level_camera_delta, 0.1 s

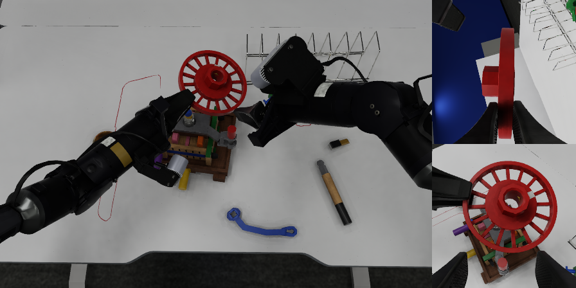R 56 562 333, -62 66 43, 61 5 79, 57. L -54 592 348, 68 13 72, -29 95 9, 12. Camera 853, -1 91 42, 100 1 0

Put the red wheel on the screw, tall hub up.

R500500500500500500501 L513501486504507499488
